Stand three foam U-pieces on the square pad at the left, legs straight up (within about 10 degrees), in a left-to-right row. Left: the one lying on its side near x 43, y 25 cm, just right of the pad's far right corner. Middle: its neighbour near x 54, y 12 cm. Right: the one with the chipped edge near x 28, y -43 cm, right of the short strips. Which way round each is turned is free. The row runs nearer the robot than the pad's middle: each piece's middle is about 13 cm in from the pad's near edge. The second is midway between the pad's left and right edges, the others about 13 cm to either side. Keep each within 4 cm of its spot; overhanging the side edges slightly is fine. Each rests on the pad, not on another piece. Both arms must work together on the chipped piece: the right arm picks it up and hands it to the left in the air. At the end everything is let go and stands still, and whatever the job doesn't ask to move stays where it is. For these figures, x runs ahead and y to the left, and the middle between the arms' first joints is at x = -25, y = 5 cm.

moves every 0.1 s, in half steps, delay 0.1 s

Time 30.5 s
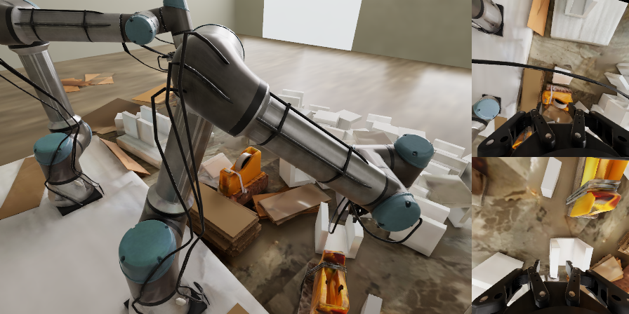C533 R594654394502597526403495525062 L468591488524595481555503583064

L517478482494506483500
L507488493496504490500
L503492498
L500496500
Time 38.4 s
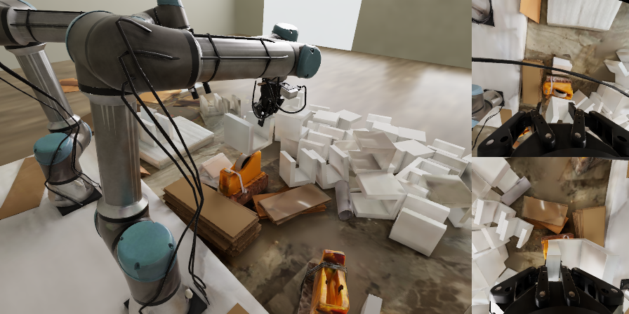C533 R517609480486598515427500431022 L470589486530593478558500582064

R383504619499454498490
R407504594499464498490
R427504573500472500490
R452504548500482500490
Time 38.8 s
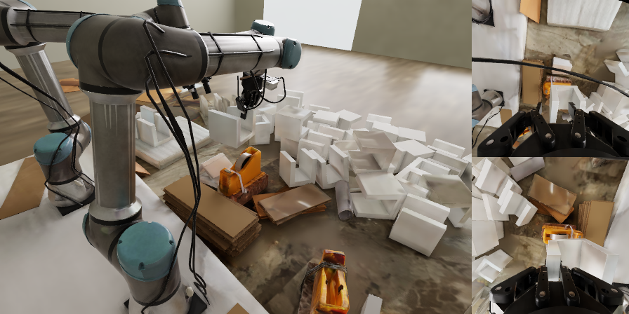C533 R505609491484598512438500421022 L470589486530593478558500582064

R471504529500488500490
R486504516498494501490
R493504507
R498504504
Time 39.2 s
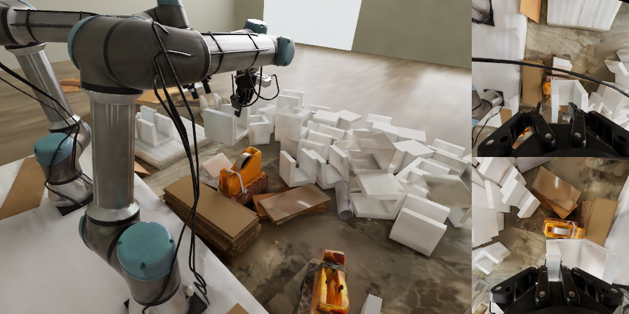C533 R502609494484598512442500418022 L470589486530593478558500582064

R498504501
R500504500
hold
hold
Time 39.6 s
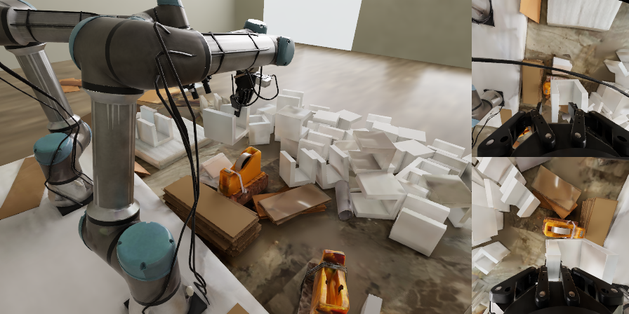C533 R502609495483598511442499418022 L470589486530593478558500582064

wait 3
L510518496497498499500
L519536493
L536572485495498499500
L548602478493498500500
L548610475493498500500
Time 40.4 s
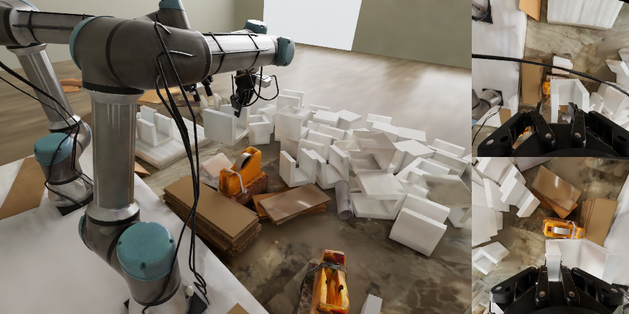C533 R502610495483598511442499418022 L473594485531592477557501582064

L544608473
L535588476
L525570480
L518548487
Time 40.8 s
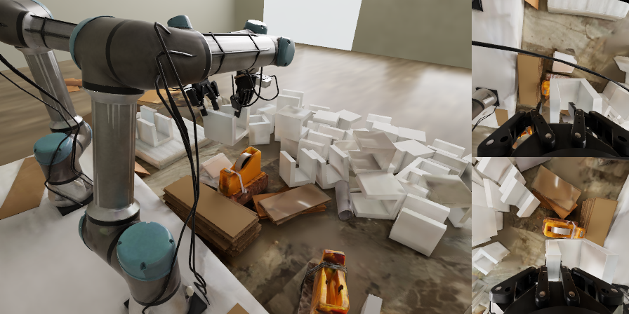C533 R502610494483598511442499418022 L478607482531592475557503582064

L509530492
L506518494
L502510496
L502506499
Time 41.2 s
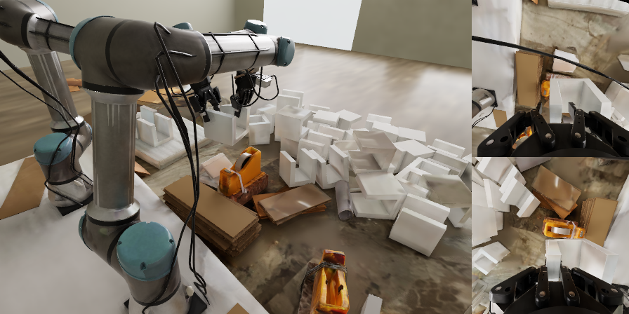C533 R502609494483598511442499418022 L479609481531592475557503582064

hold
hold
L500500500500500500460
L500500500500500500460
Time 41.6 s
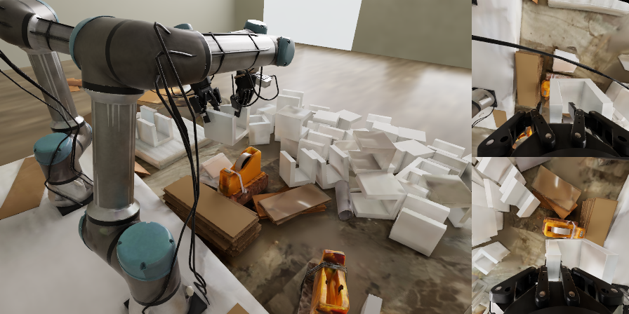C533 R502609494483598511442499418022 L479610481531592475557503582064

L500498500500500500460
hold
L500498500500500500460
L500498500500500500463
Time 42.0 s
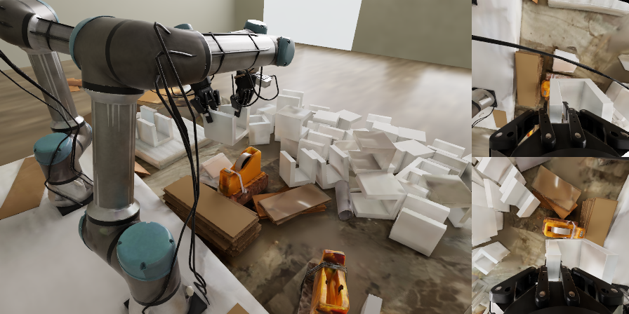C533 R502609495484598511442499418022 L479610481531592475557504582024

L500498500500500500476
L500498500500500500477
L500498500500500500480
L501498502500500500480
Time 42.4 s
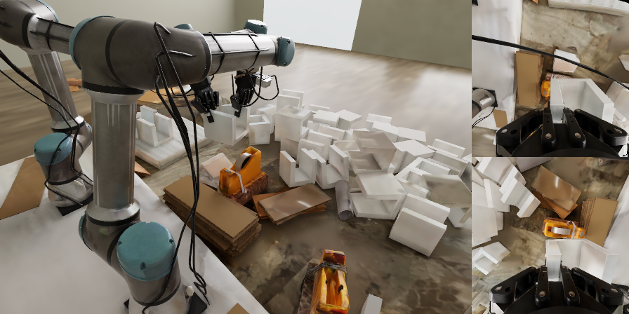C533 R502609494483598511442499418022 L479610481531592475557504582021

L501498502500500500480
R498500501500500500540
R500500500500500500540
R500500500500500500540
R500500500500500500540
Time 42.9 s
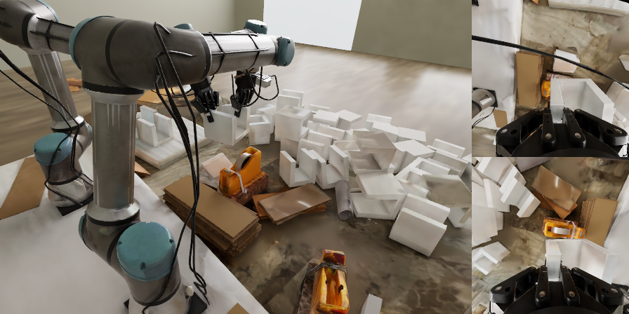C533 R502609494483598511442499418031 L479609481531592475557504582020

R502484499502500499532
R505468497502500499518
R516440488 L487500513
R527416479 L473500526
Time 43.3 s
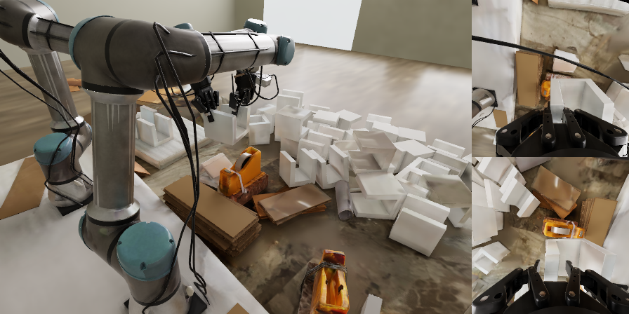C533 R502607494483598511442500418062 L479609481531592475557504582020

R546404460 L447502551
R562398444 L421502574500498500490
R569408437 L399512599502484503490
R570418434 L383520616501472506490
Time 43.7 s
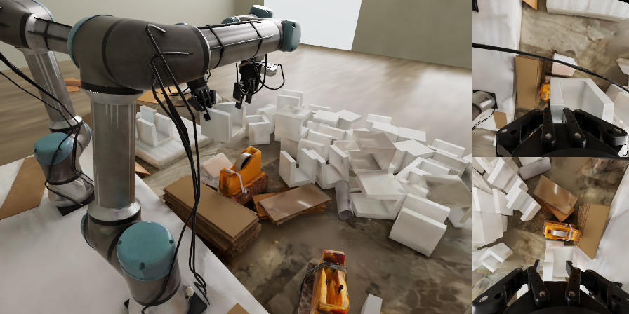C533 R509595488484598511442500418062 L471610490531592476555504583020

R561436442 L383534619504452510490
R551450453 L388544615504436514490
R534468467 L399554606505422516490
R522480479 L410560597507412515490
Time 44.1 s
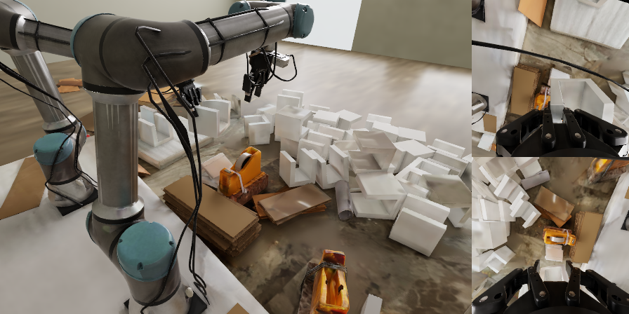C533 R514589483483598511442500418062 L459614502531593483537504593020

R514488489 L417564591507406512490
R507494493 L422566587508402509490
R505496497 L426566585508400505490
R503498498 L426566583507400503490
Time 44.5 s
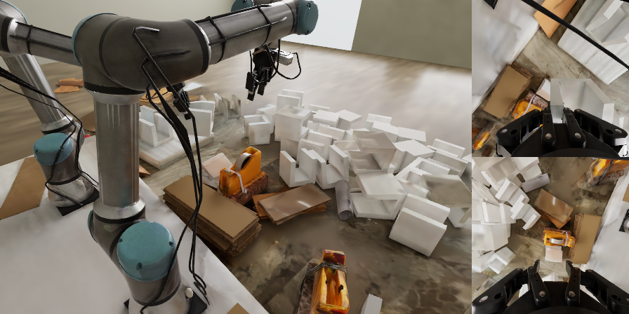C533 R516588481483598512442500418062 L449622513530595498499502600020

L428566582506400499490
L428566582507400496490
L430566578507404493490
L434566576508410490490
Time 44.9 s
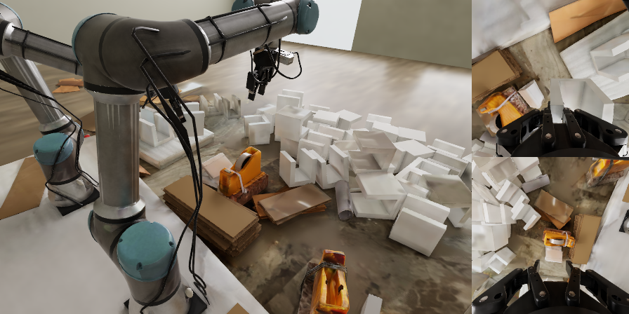C533 R516587481484598512442500418062 L441630523528595513458500591020

L435578570507420489490
L437590566507432489490
L443608556505450492490
L448622548504468495490
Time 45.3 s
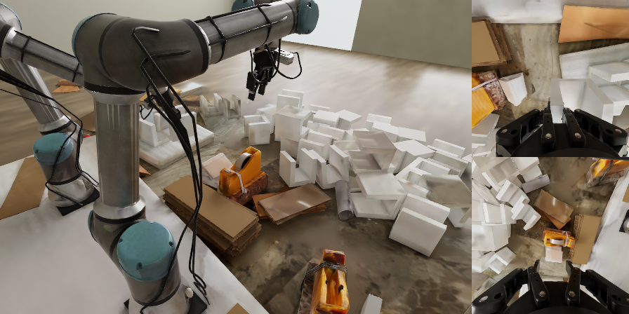C533 R516587481484598512442500418062 L434639532526593525431500573020

L457618538502482496490
L466608528502490499490
L474586518
L480566513
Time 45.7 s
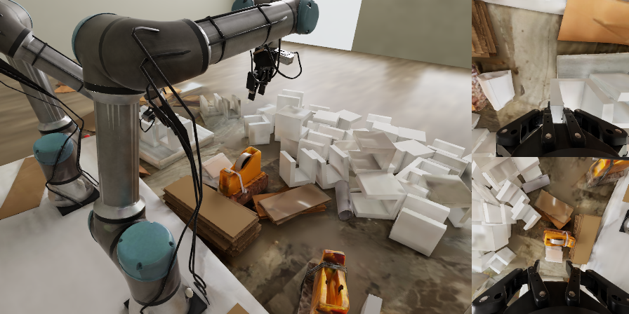C533 R516587481484598512442500418062 L429654536525593528426500567020

L485544507
L490528504
L494516501
L497508499
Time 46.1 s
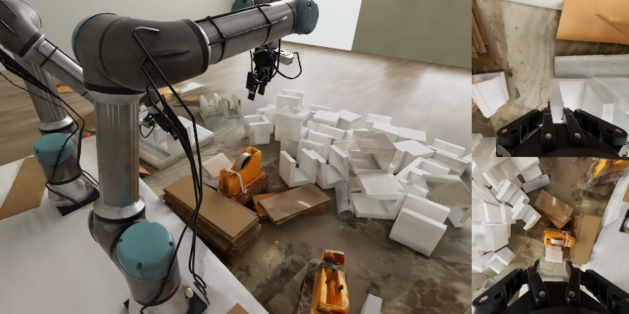C533 R516587481484598512442500418062 L428658537525593528426500567020

L497504499
hold
hold
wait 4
L500500500500500500540
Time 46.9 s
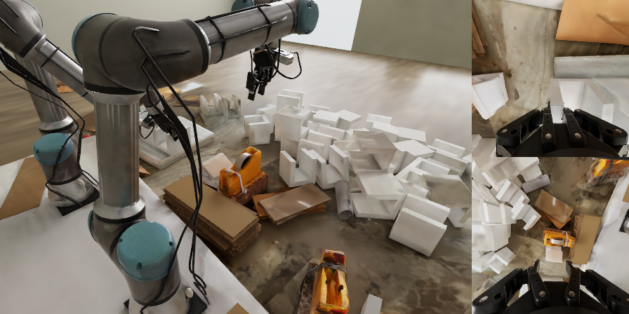C533 R516587481484598512442500418062 L427658537525593528426500567020

L500498500500500500540
L500498500500500500540
L500498500500500500540
L498482497500500500536
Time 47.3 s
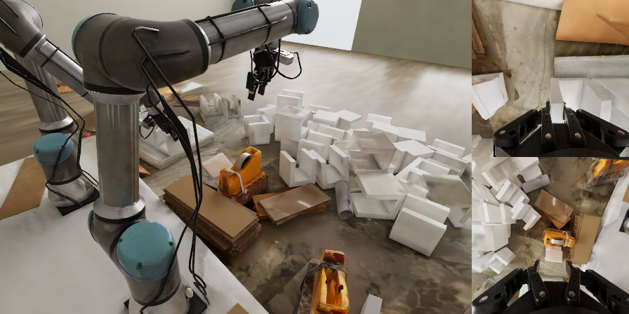C533 R516587481484598512442500418062 L427658537525593528426500567050

L496464493499500498521
L491428485499500498507
L486396478
L488366470
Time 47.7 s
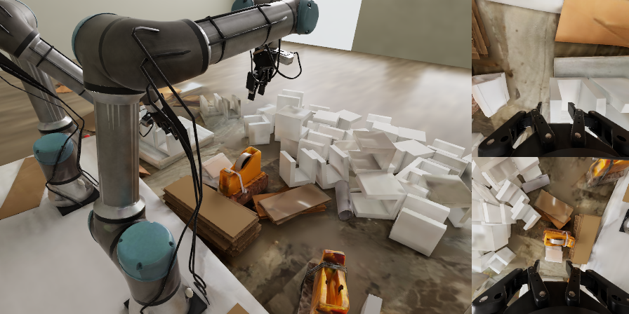C533 R516587481484598512442500418062 L426653536525593528426500567063

L490344464
L494348464
L496356467
L499382472
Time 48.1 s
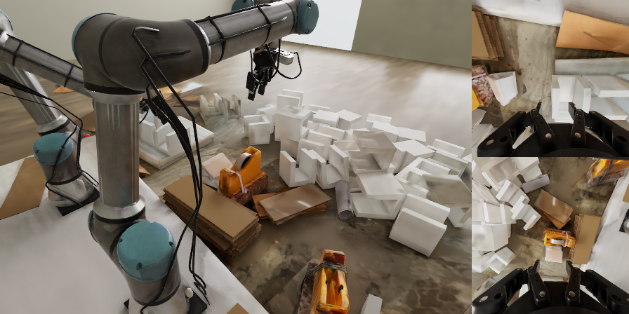C533 R516587481484598512442500418062 L425635532525593527426500567064

L501406478
L501436486
L502460492
L501478495
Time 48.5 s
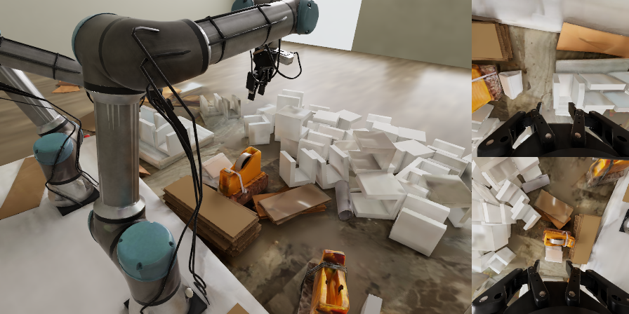C533 R516587481484598512442500418062 L425625529525593527426500567064

L502488499
L502494499
hold
hold
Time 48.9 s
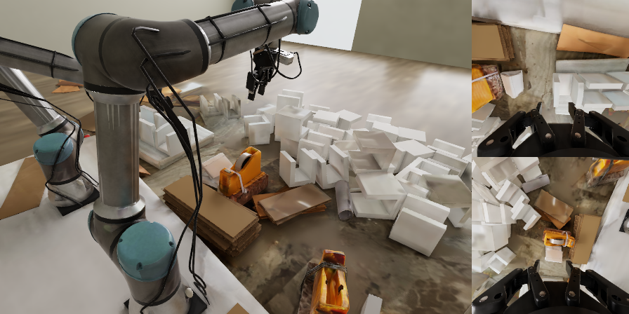C533 R516587481484598512442500418062 L425624529525593527426500567064

hold
hold
hold
hold
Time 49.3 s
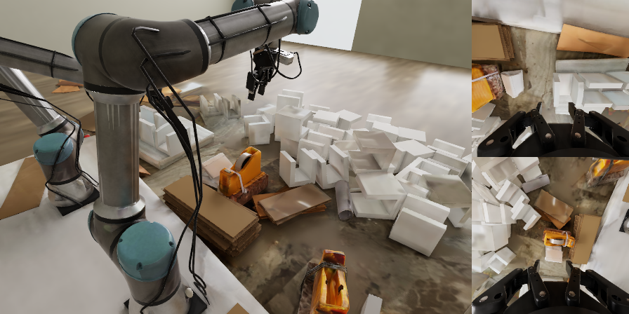C533 R516587481484598512442500418062 L425623529525593527426500567064

hold
hold
hold
hold
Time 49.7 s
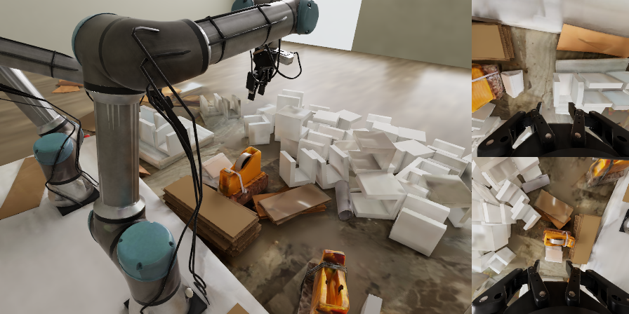C533 R516587481484598512442500418062 L425623529525593527426501567064

hold
hold
hold
hold
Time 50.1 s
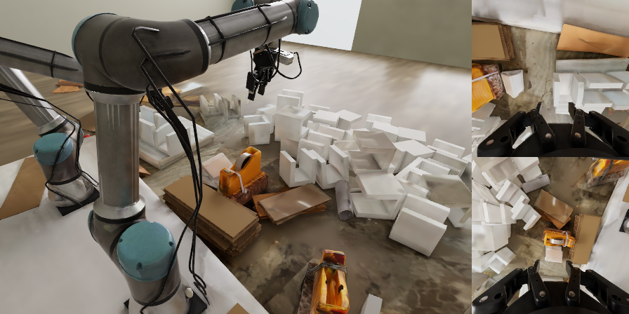C533 R516587481484598512442500418062 L425623529525593528426501567064

done
